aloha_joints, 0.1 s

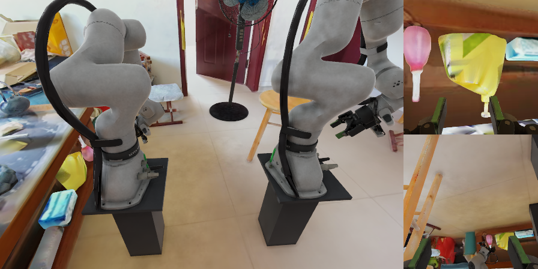R joints -27 32 -43 -132 47 109 5, 200 -611 338, 22 60 -77, -94 34 -1, 91. L joints 8 61 -5 -109 72 112 10, 408 514 174, -31 82 -48, -93 -36 -2, 55. Camera -524 66 847, 82 -5 -57, -6 -100 0
[0.142, 1.065, -0.090, -1.902, 1.248, 1.949, 0.174, 0.61, -0.473, 0.552, -0.746, -2.308, 0.828, 1.905, 0.079, 1.00]

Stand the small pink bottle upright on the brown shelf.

[0.136, 1.025, -0.110, -1.946, 1.195, 1.910, 0.174, 0.60, -0.473, 0.552, -0.746, -2.308, 0.828, 1.905, 0.079, 1.00]
